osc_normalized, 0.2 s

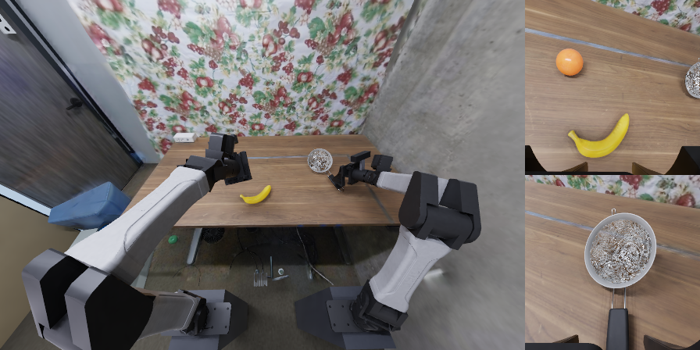R 514 -357 63, 78 40 -48, 44 -90 -4, 74. L 390 113 208, 71 -21 -67, 0 -95 30, 50. Camera 5 41 634, 69 0 -73, -2 -100 -2

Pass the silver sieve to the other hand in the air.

[-0.007, -0.030, -0.014, 0.006, -0.003, -0.033, -0.98, 0.000, 0.000, 0.000, 0.000, 0.000, 0.000, -0.35]
